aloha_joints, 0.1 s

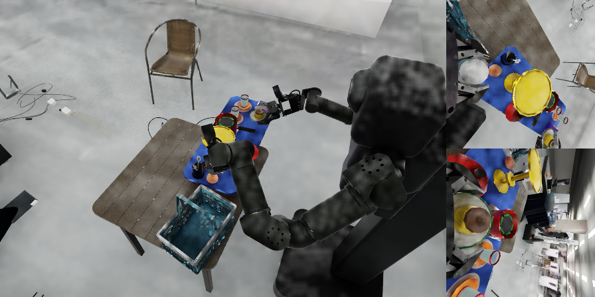R joints 13 -28 -7 -118 -22 35 22, 488 -268 256, 83 41 -37, 45 -89 1, 95. L joints -51 37 -39 -105 35 88 -33, 531 149 330, 30 -44 -85, -76 -65 7, 52. Camera 228 750 1192, 26 -60 -75, -92 -39 0
[-0.896, 0.650, -0.672, -1.839, 0.606, 1.529, -0.581, 0.49, 0.221, -0.482, -0.128, -2.063, -0.384, 0.617, 0.391, 0.90]

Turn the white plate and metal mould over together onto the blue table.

[-0.847, 0.636, -0.659, -1.779, 0.654, 1.523, -0.462, 0.10, 0.240, -0.435, -0.142, -1.994, -0.355, 0.560, 0.336, 0.51]
